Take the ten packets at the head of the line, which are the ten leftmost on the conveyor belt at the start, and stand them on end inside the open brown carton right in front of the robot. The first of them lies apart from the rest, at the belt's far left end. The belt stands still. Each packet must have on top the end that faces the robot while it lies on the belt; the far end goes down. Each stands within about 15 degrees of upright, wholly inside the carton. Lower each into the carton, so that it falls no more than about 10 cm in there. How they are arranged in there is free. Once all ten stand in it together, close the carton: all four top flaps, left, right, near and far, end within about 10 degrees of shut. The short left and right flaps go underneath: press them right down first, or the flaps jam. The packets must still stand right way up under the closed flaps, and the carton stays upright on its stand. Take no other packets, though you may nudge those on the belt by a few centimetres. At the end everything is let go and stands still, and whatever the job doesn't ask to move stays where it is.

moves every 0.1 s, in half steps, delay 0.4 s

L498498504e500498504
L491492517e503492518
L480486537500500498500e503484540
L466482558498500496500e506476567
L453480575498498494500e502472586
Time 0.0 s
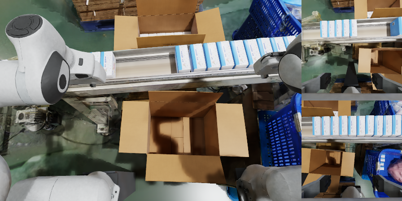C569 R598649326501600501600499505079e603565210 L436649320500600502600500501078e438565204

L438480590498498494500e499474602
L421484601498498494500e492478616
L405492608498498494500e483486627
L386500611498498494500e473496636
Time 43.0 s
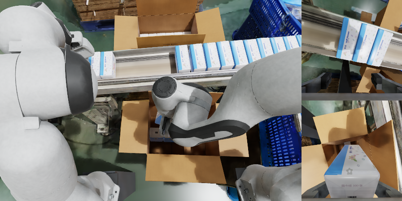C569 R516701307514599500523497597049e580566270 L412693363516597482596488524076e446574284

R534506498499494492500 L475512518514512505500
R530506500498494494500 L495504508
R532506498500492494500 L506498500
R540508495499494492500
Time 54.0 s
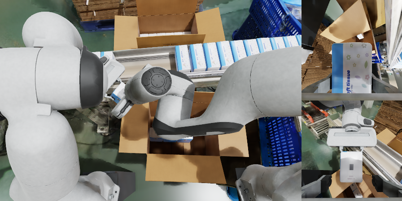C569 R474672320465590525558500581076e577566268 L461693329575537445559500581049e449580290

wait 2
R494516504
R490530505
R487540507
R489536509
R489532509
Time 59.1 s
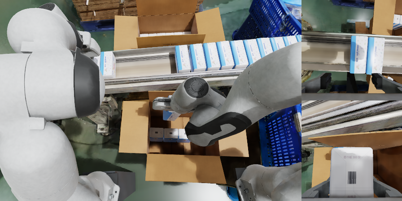C569 R518708316485599508599515496048e579568276 L416695370507600495599493508077e450575284

hold
hold
hold
hold
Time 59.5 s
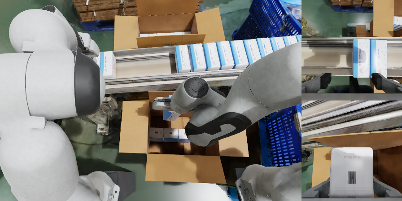C569 R518708316485599508599515496048e578569276 L415696372504600500600496504077e450575285

R500524500 L502512506
R500550502 L501522510
R498566504 L503528514
R497562508 L503526514
R495554512 L503524512
R491556511 L501526512
R491560513 L501526514
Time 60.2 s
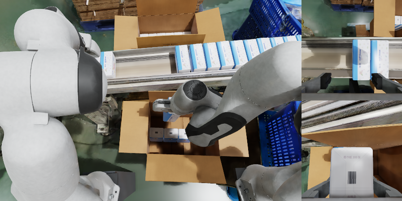C569 R518716316485599507599515496048e573573280 L415700373505600499600495504077e450577287

R491558513 L503524514
R491556513 L503524514
R489556513 L501526512
R491558513 L501530508
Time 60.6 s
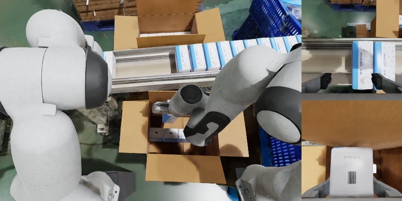C569 R517726318486599508599515496048e565581286 L416704375505600499600495504078e451581291

R491558511 L502534504
R495558508 L490522501
R496558504 L478510501
R498560502 L466504498
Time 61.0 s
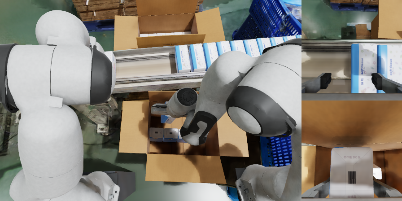C569 R516739320486599508599515496048e557592291 L416709378505600499600495504078e452584295

R498560502 L462508495
R498558502 L476498496
R498558502 L490486499
R498558502 L518482503
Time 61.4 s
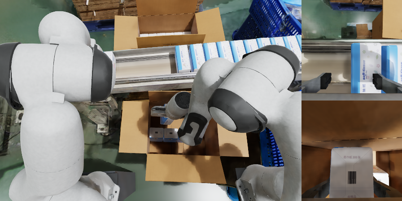C569 R515751321486599508599515496048e551603295 L414712378505600500600495504078e451587297

R498560502 L536480506
R498560502 L534494504
R498560504 L522504501
R498558504 L504524500
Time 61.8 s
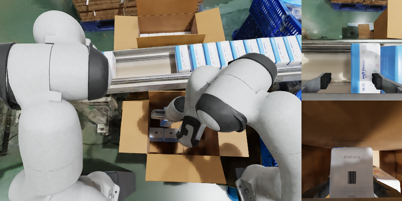C569 R515765321486599508599515496048e547616298 L411711378505600500600495504078e450586297

R498558506 L504538502
R498546504 L502540502
R498536504 L500530502
R498516502 L500510502502500498467
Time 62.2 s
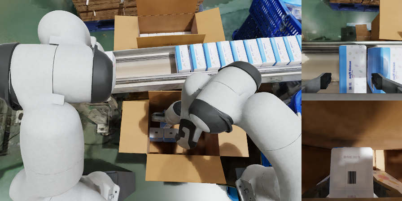C569 R515776321486599508599515496048e545627299 L416711379505600499600495504078e452586296

R498504502500500502506 L500502502502500498467
R498498500500500502520 L500500502502500500482
R498496500500500502520
R500496498500500500514
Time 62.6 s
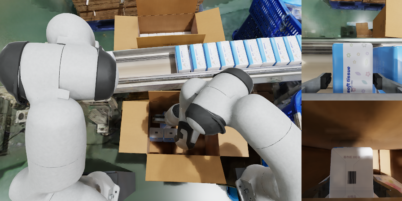C569 R515785322486599508599515496049e544636300 L417718379505600499600495504070e452590299

R500496498 L500502500
R504468496 L500488500
R504438494 L498474500
R508418495 L498464498
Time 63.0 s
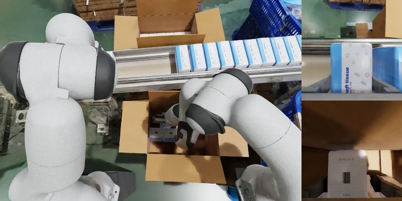C569 R515785322485599508599515497070e544635300 L417718379505600500600495504047e452590299

R506446494 L498474496
R511456493 L498478496
R513448491 L498474498
R515424487 L498464498
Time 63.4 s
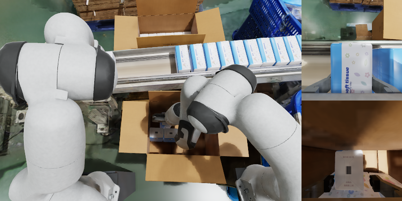C569 R515775322485598508599516497067e545628300 L416714380505600501600495504047e452588298

R511444491 L498472498
R511454489 L498478496
R511448489 L498474498
R513424485 L498464498
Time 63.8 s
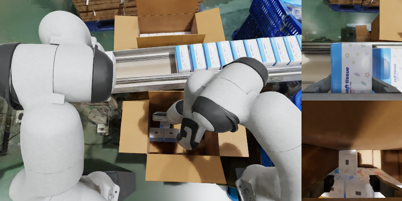C569 R517766320485598508599516497067e546618298 L416710380505600501600495504047e452586296

R511444489 L498472496
R507454486502494500511 L500478494
R503450482504486500511 L502476494
R506428476506484500508 L502464494498498500500
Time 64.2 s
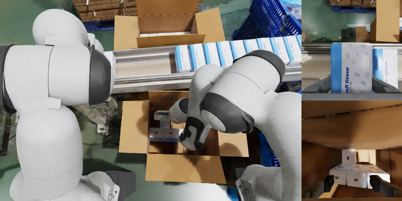C569 R519754318485598508599516497067e549607295 L416705380505600501600495504047e451583293

R505446484504490498500 L500474494
R503454484506488500500 L505480490494498500500
R499450482508482501500 L511480487492496499500
R498428474510480501500 L513470483490494497500
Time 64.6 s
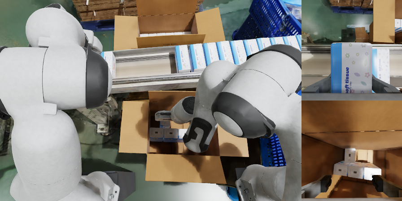C569 R520742315484598509599516503077e553596291 L416699379505600501600495504047e451580291

R499448480506488498500 L505474488494496498500
R493454491506488498500 L505480486494496498500
R484450497508484501500 L511482485492496497500
R477428490508480501500 L517474481490496497500
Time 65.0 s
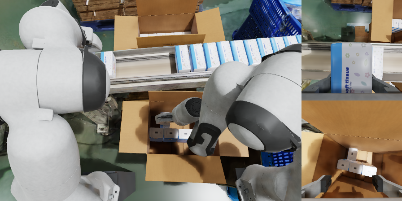C569 R520729310482598513597516518077e556585282 L418694377507600496599493508048e451577287

R487450489504486498500 L509478487494496498500
R484464501504490498500 L516478477486490495500
R476466506506486500500 L526476466477484490500
R464454506508484501500 L537474458471482488500
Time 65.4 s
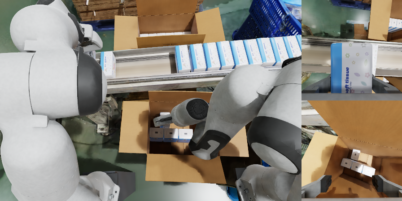C569 R517720309480597515595515528077e560577275 L420691375509599493599491510048e450575285

R465452508508484499500 L537480460473482488500
R463460512508484499500 L537496454473482488500
R461462515506484498500 L539500457475482486500
R459460513506484498500 L539504459475482486500
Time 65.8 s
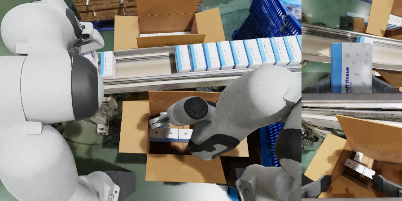C569 R512711308478596517591514538077e566571269 L425687369516597482597488521048e449573282

R461460513506484500500 L537508458475480488500
R461460511506484500500 L539510459473480488500
R461462513506484500500 L539508459473482486500
R459460513508486499500 L537506460473482486500
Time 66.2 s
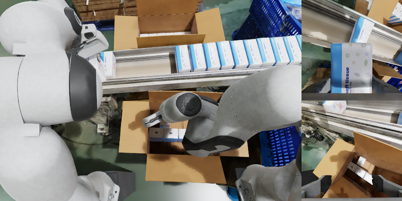C569 R504702311477595519586511550077e570568266 L433686360529590467592484536048e449573282

R459460511508486499500 L537508460475482488500
R459460511506484498500 L539508459475482488500
R461460515506484500500 L541508459473480486500
R461462515506484500500 L537506458473480486500
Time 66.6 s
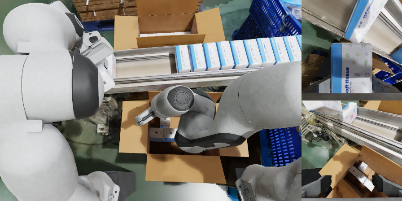C569 R496694313474594521579509560077e574566265 L441688351542579455584485552048e449574283

R461462511506484500500 L537508460475482486506
R476476506502492500500 L524504478484490493500
R480478507502494500500 L521504481486490493500
R480480507504490498500 L519502479484488493500
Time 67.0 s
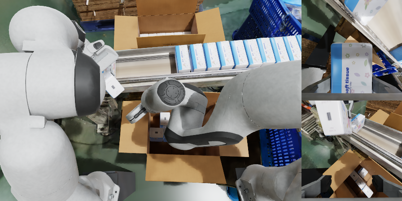C569 R486684316470593523570505571077e575565264 L450690341557563447573489567049e450575285

R473474508504490500500 L524504472483488491500
R486486505 L513504485490494497500
R490490503502496500500 L511498491492496497500
R490488503502494500500 L511498489492494495500
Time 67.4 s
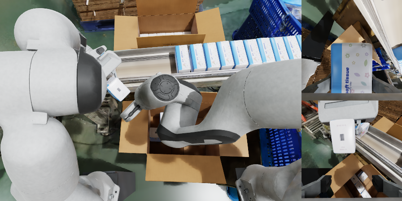C569 R482680317469592523566503575077e575565264 L455690337564554446567493573048e450576287

R486486505502494500500 L513502485490494495500
R488488503 L511504489492494495500
R490490503502498500500 L511500491492496495500
R490490503502496500500 L509500491492496495500
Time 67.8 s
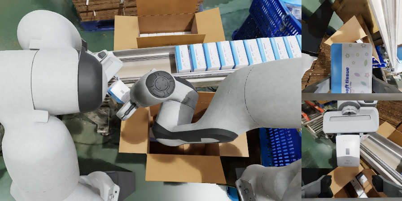C569 R479677318468592524562502578077e575565264 L458691333569548446563496577048e450577287

R490490503502496498500 L509500489492496497500
R492494503 L506500494496496498500
R496498502 L502498498
hold
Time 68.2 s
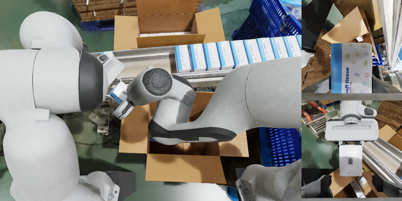C569 R476674319467591524560501580077e575565263 L460692331572543446560499580048e450578288

hold
hold
hold
hold
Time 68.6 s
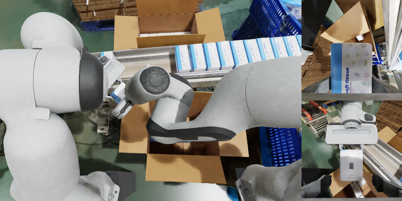C569 R475673319467591524559500581077e575566264 L461692330574540446559500581048e450578288

hold
R494514504
R489526507
R485536511
R485534511
R485530509
R487532509
R491520507500500502468
R498506504500500502468
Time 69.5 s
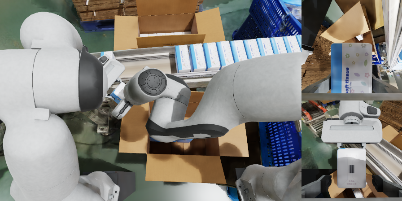C569 R473679321467591524559500581077e571568267 L461692330574540446559500581048e450578288

R500496500500500500481
R502496500
hold
R500498500
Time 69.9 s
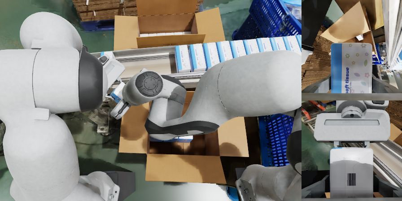C569 R471684322467591524559500581056e567571270 L461692330574540446559500581048e450578288

L500502500500500502530
L500502500500500502530
L500502500500500500520
hold
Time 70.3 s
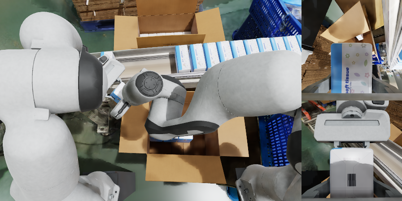C569 R471684322467591524559500581048e567571270 L461692330574540446559500581048e450578288

L481490515
L462480528
R513512481498508498500 L453476539502502500500
R527522462494516494500 L459482541504504502500
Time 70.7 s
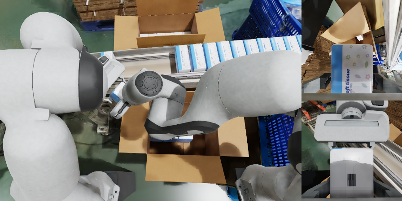C569 R471684322467591524559500581048e567571270 L461692330574541446559500581079e449578288

R536528448495520492500 L475494538513514509500
R535522454494522494500 L480498533523520512500
R540524467496522494500 L484500531529520514500
R546526471494520494500 L486500531527520514500
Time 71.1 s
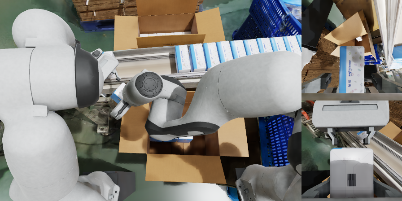C569 R473686320469592523562501579048e567571269 L454688335574542447559499581077e448578289

R553520482495520492500 L484502531527520516500
R557518488494520494500 L486502533527520516500
R558516496494520494500 L486502533529520514500
R558516498494520494500 L484502531527520514500
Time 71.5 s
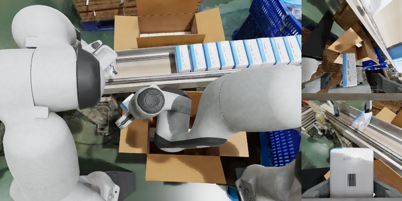C569 R480691311478595523573501568048e567569264 L450688343563556446569491572077e449578289

R560514504494520494500 L486506531527520514500
R560510506494520494500 L486506533529520514500
R560512508494520494500 L486506533529520514500
R558514508493522491500 L484506531527520514500
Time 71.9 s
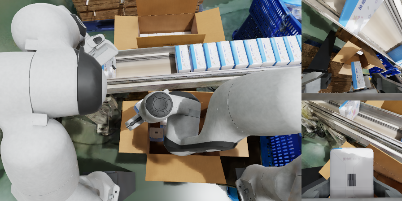C569 R492695309486597521583499556048e570567263 L447688350548573451580486558077e450576286

R558514508492522493500 L486508529527520514500
R558512506494520494500 L486512531529520514500
R560510506494520494500 L486512531529520514500
R560512506494520494500 L486514531527520514500
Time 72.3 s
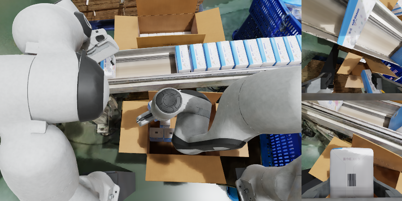C569 R506699311496598518591497541048e574565263 L443689358532588463590484540077e452574283

R558512508494520494500 L486514531527520514500
R560514508494520494500 L486516531529520514500
R558512508492520493507 L488516531529520514500
R558512508492520493500 L488516531529520514500
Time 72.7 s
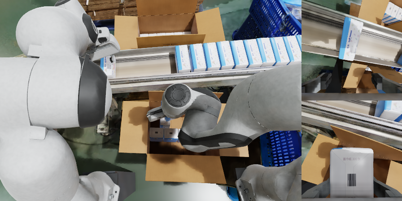C569 R517701312502599514596494529048e576565263 L441691365520595477596486524077e453573281

R554510508494518494500 L493510518515512509500
R546508505496516496500 L500506504
R534506502496512496500
R518504501498506498500
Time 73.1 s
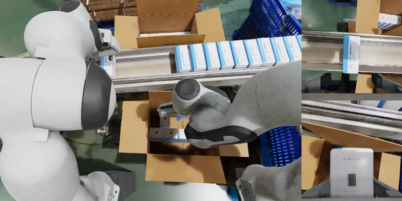C569 R529704314509599508598490514049e579564264 L438694371508600496599493507077e455573280

R514504503498506498500
R518504503498508498500
R522506503498506498500
R516504503500504498500
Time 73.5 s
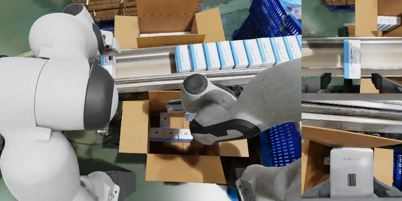C569 R537706315513599503599487505049e580564265 L437695373505600500600495503077e456574281

R514504503500504498500
R514504503500506498500
R516504503498506498500
R510504503
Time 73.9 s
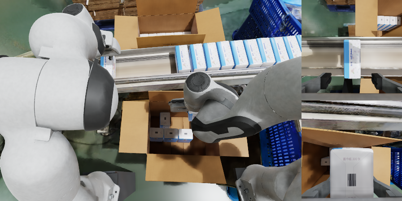C569 R541707315515599501599485500049e581564265 L437695373505600500600495503077e456574281

R504502502
hold
hold
hold
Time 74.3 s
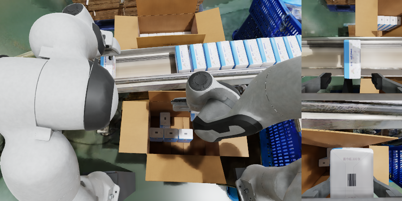C569 R544707315516599500599484497049e581564266 L437695373505600500600495503077e456574281

R500526502 L500506504
R500552502 L499514508
R500568502 L501520512
R500562506 L503520512
R503554510 L503518510502498498500
R507556513 L501516510
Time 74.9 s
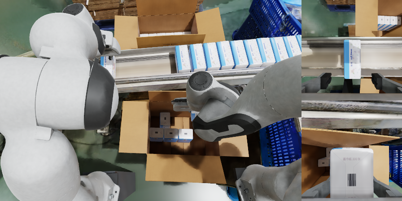C569 R544710315516599499599484497049e579565267 L437696373505600499600495504077e456574281

R509560513 L501518510
R509558515 L501518512
R509558515 L503518512
R509558515 L501518512
